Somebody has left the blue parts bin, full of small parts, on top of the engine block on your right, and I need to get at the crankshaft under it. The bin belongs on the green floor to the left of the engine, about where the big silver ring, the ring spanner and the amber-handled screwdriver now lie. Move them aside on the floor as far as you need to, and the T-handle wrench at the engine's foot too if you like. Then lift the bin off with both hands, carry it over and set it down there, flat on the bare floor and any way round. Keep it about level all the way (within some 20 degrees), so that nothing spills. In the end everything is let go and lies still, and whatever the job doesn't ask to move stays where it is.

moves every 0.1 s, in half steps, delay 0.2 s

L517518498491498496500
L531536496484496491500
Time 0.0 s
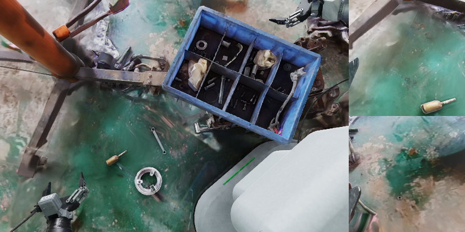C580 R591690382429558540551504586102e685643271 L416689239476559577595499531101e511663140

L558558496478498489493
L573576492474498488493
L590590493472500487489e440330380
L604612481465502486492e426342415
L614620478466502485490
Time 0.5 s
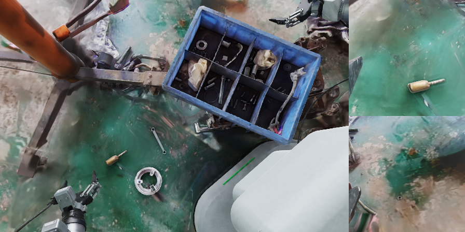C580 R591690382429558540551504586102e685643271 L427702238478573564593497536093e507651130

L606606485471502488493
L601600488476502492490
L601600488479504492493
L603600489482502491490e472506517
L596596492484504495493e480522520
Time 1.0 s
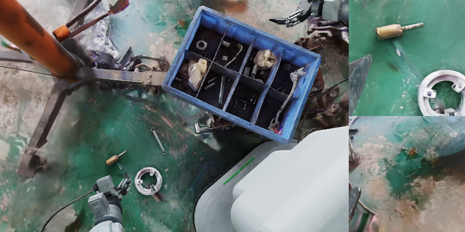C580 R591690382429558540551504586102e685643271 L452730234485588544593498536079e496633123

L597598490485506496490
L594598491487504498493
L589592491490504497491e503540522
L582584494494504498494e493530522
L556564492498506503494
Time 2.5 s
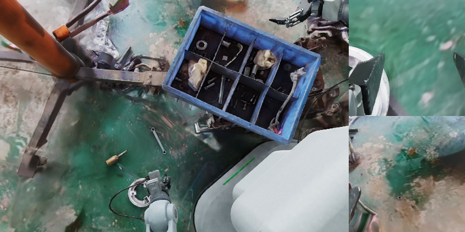C580 R591690382429558540551504586102e685643271 L483763230487593534595502530060e492641129

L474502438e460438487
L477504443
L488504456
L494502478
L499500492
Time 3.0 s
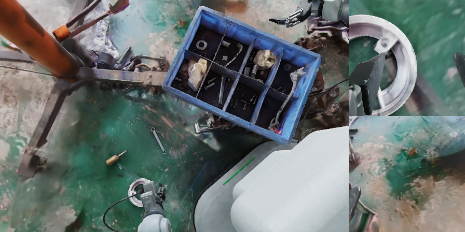C580 R591690382429558540551504586102e685643271 L478763219487593534595502530060e487633127

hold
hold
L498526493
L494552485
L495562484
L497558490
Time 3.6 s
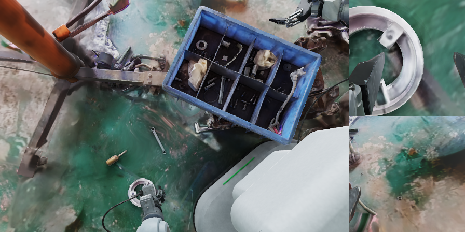C580 R591690382429558540551504586102e685643271 L477766217487593534595502530060e487632127

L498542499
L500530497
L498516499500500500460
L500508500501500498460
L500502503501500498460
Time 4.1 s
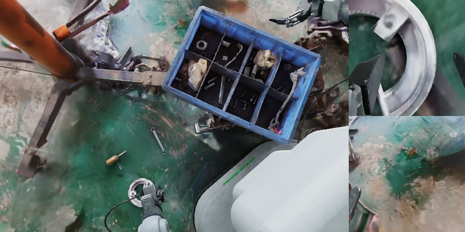C580 R591690382429558540551504586102e685643271 L477777215487593533595502530050e490640129

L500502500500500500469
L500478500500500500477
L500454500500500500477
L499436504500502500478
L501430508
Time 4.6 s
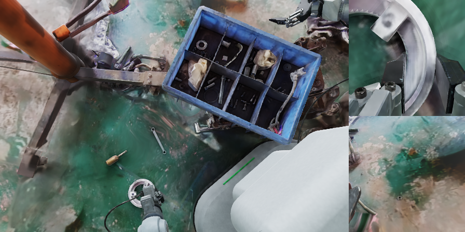C580 R591690382429558540551504586102e685643271 L477774214488594533595502531022e489638129

L503456510
L504484508
L503498502
hold
hold
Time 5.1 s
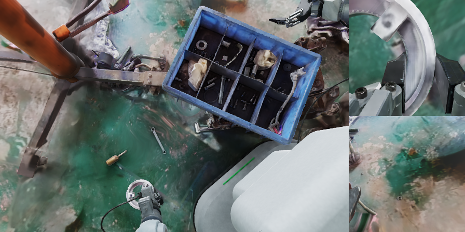C580 R591690382429558540551504586102e685643271 L477766215488594533595502530022e485630127

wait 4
L474498498502504501490
L448498493502506501490
L400500483499512502490
L377500481499516502490
L354500478499516504490
L357500478498516503490
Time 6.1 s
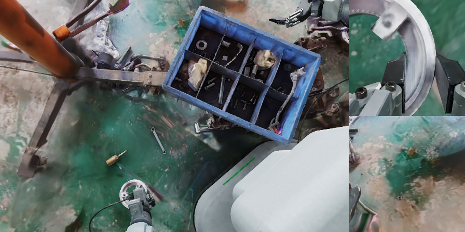C580 R591690382429558540551504586102e685643271 L463765213492593535598500521022e480627130

L356502475498516503490
L355500477498514503490
L353500473498514503490
L354500476500514503490e487550540
L356506475500512503490e487564555
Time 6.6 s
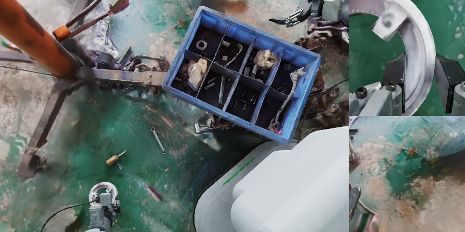C580 R591690382429558540551504586102e685643271 L434765210497593536600500506022e472629137

L359512475499510502490
L406536482
L451560489
L494560491
L498540493
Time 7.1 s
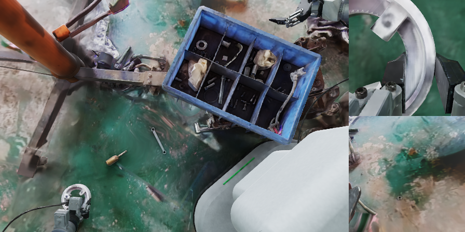C580 R591690382429558540551504586102e685643271 L406772206500593536600502495022e469643152

L488514493499498502528
L496508492499498502528
L500504493500500500524
L502502494498500499508
L501502496
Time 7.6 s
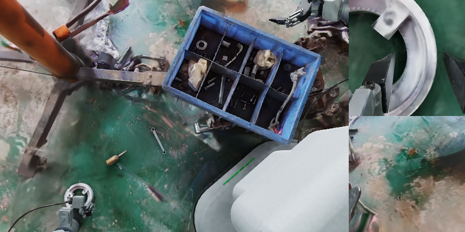C580 R591690382429558540551504586102e685643271 L406777206500593536600502495048e469649157

hold
hold
hold
L501476498
L501454498
L503422510
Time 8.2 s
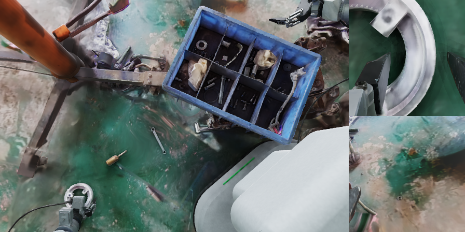C580 R591690382429558540551504586102e685643271 L406777205500594535600502496049e469648156

L512406524502504501500
L530434557503530500500
L547472580501554498500
L558500603501562498505
L553508609502562501505
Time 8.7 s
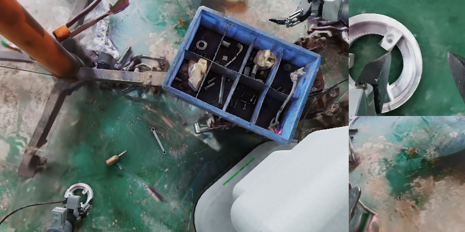C580 R591690382429558540551504586102e685643271 L411761213507594534597501477049e466638151

L555512613503560500506
L551512608501560498500
L544510598500554500500e495544581
L540510590502548501500e497538578
L530506567503534500500
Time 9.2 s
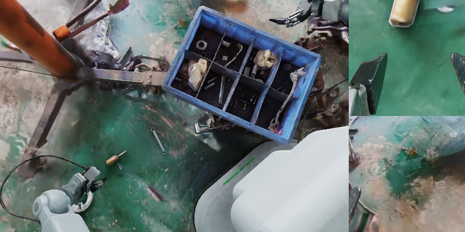C580 R591690382429558540551504586102e685643271 L425764238524594525570501429056e463647167

L520504547500524500500
L507504518499512502500
L502502507
L498500496
hold
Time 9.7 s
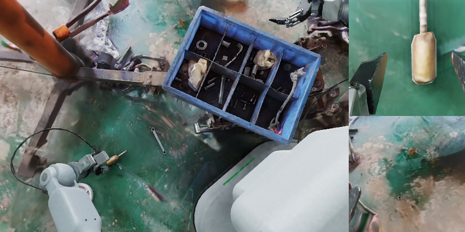C580 R591690382429558540551504586102e685643271 L430765249529593521555502417056e462652178

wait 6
L500524493
L501548486500496500500
L504556485
L502550491
L498536499
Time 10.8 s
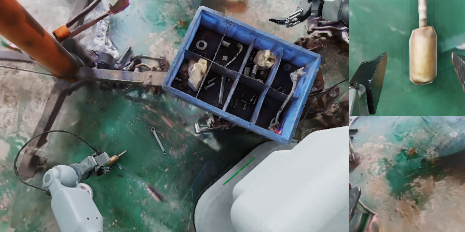C580 R591690382429558540551504586102e685643271 L430772247528594522556502417056e463653180

L497524500
L498512499498500499460
L500506500498500499460
L499502502500500500460
L499500502500500500473
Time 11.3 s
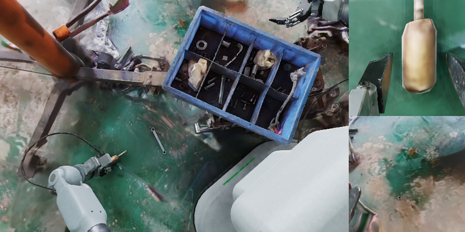C580 R591690382429558540551504586102e685643271 L430777247528594521557501418027e464656184

L499478502500500500473
L499458502500500500473
L499424504
L505404506
L514396495
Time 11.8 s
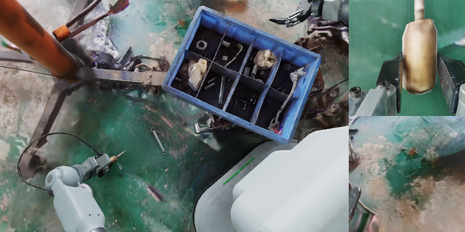C580 R591690382429558540551504586102e685643271 L429770246528594520557500418028e463652178

L524398481
L530424470
L530446473
L522474487
L508490499
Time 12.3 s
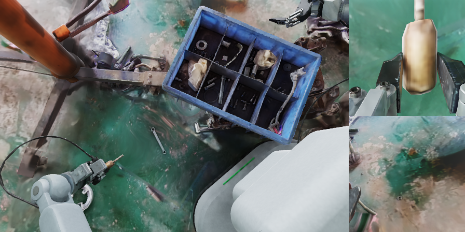C580 R591690382429558540551504586102e685643271 L434749240528594521557501418028e461642163

L504498505
hold
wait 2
L516506479
L530514457
L551528418
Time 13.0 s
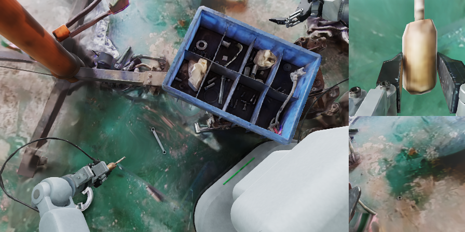C580 R591690382429558540551504586102e685643271 L435748239528594521557502418028e461639158

L567534403
L578538386
L582538387
L583540385
L585540383
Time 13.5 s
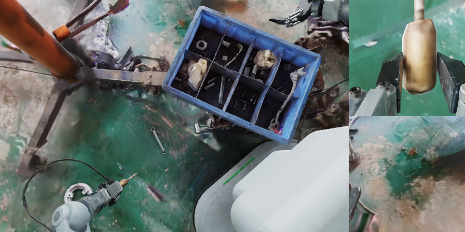C580 R591690382429558540551504586102e685643271 L450756216527594522557503418028e464627145

L581542385
L579546387
L552562427e525528484
L525574464e534570491
L499558494
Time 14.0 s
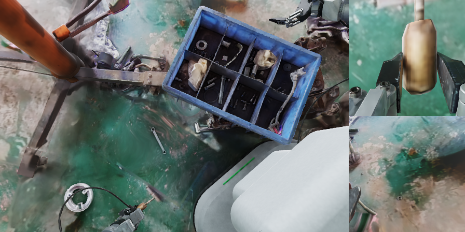C580 R591690382429558540551504586102e685643271 L466766193528594521556502417028e466618139

L490540493
L490520497500500500531
L498510496500500500531
L496502495499500502527
L498502496500500500509
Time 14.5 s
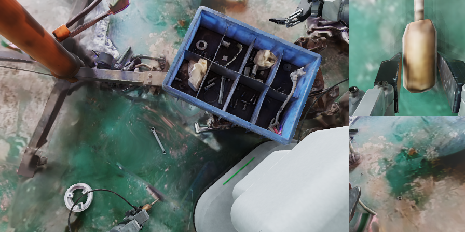C580 R591690382429558540551504586102e685643271 L468777191529593522557502418049e471629138

hold
L498502496
hold
hold
L500476500
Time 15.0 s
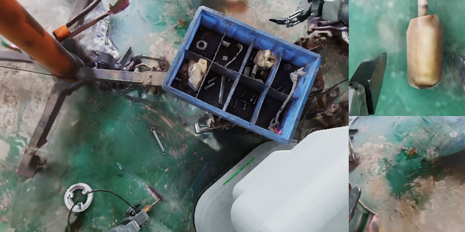C580 R591690382429558540551504586102e685643271 L467777191529593522557502418057e470627138

L500452500
L502420514500498500500
L510404530500496500500
L520434570502472501500
L529472602501448498500
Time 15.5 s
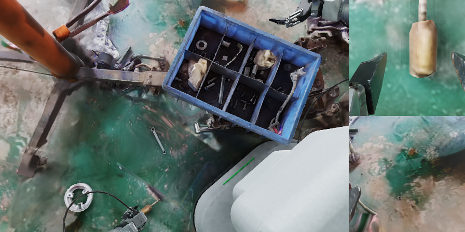C580 R591690382429558540551504586102e685643271 L467763193527594522559501419057e468620137

L540496620502440497500
L530502630503440500500
L531502636504440498500
L528502636504440498500e565614496
L525504636503438500500e580630507
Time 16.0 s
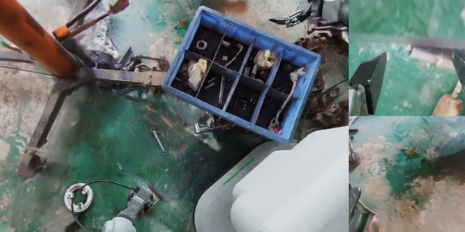C580 R591690382429558540551504586102e685643271 L472762218514594531590501456057e470624137

L527502635504436501500
L524502635504438501500
L524502635503438500500
L519504622502446501500e473564602
L523506612499450502500
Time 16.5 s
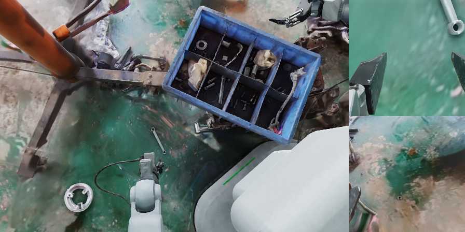C580 R591690382429558540551504586102e685643271 L479763254492593535598501519057e485654146

L521506586500464500500
L512504561501474498500
L495506524500484500500e502516527
L498502509e486498512
L492502497
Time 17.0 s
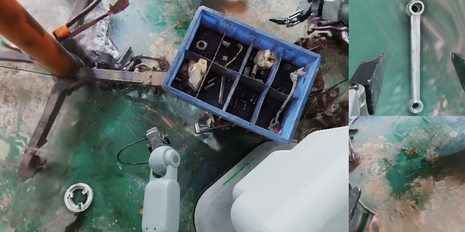C580 R591690382429558540551504586102e685643271 L484765273483593531588500547057e488668162

hold
hold
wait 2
L501524488499504502500
L503548480499508502500
L503560480498506499500e474488511
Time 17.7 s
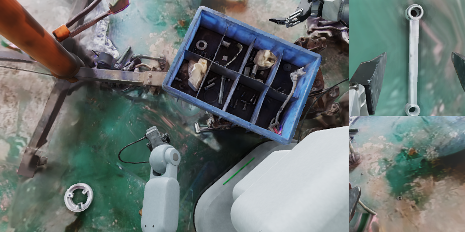C580 R591690382429558540551504586102e685643271 L483766273482593532588501547057e486667164

L498554489e473492522
L495540496
L500530497
L502516501500500500460
L502508501500500500460e476490515
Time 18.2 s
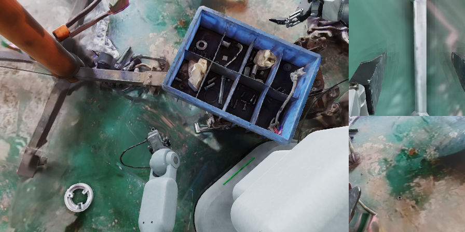C580 R591690382429558540551504586102e685643271 L483778270483593531590501544057e482666166

L503502502500500500460e475488514
L494500501499502502472
L500476500500500500485
L501454498500500500491
L502436504502502501491
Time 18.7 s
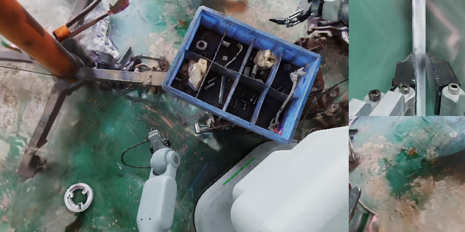C580 R591690382429558540551504586102e685643271 L483777270483594531589502545010e479664168

L505430506503502500491e469470492
L504456505e474478498
L501482508
L505498504
hold
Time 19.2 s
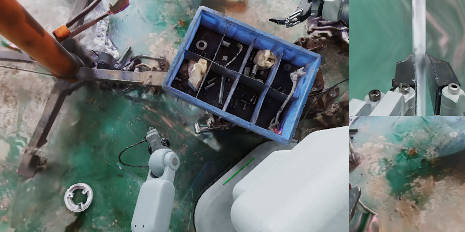C580 R591690382429558540551504586102e685643271 L483766270483593531590502544010e475660166

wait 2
L478498513500498500491
L453498522
L412496541499492502491
L389498549499490502491e462486551
L374496558502490501491e456480559
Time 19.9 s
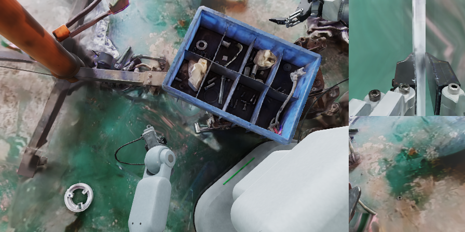C580 R591690382429558540551504586102e685643271 L475766274483594530589501546010e473660170

L366498552500490503491
L369500552499488502491
L372500554499488502491
L368498553499488502491e469480579
L367498551499490502491e468472586
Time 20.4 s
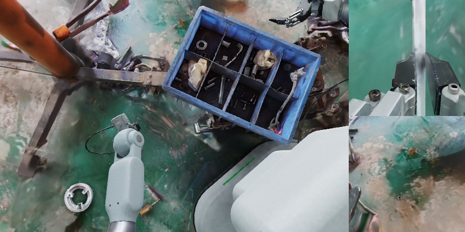C580 R591690382429558540551504586102e685643271 L446765289481593530585501553010e466657185

L367504551500490503491
L372514547499488502491
L417544521497492500491
L456564499498494503491
L488566483
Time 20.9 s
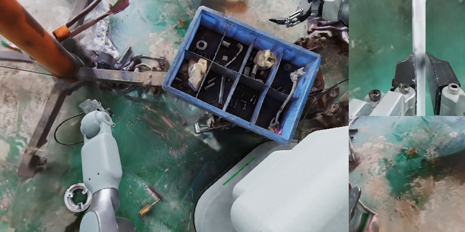C580 R591690382429558540551504586102e685643271 L421767303479593530582500558010e462654204

L497546488e508500533
L493520492498500499531e497490520
L490506493497502500531
L494500498499500502525
L501502498500500500508
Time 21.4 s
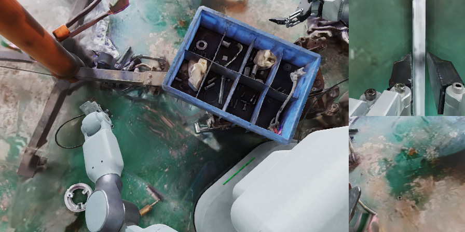C580 R591690382429558540551504586102e685643271 L417777302478593528581501559023e465655214

hold
hold
hold
hold
hold
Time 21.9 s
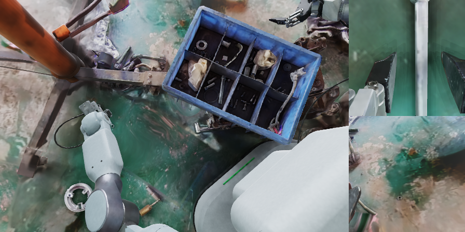C580 R591690382429558540551504586102e685643271 L417777302478593528581502559039e464654213

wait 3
L500476500
L500450500
L504408505
Re514476508 L514382511
Re516470509 L536372515502526501500
R501504498 L556376512502550501500e431392451
L569384501500562503500
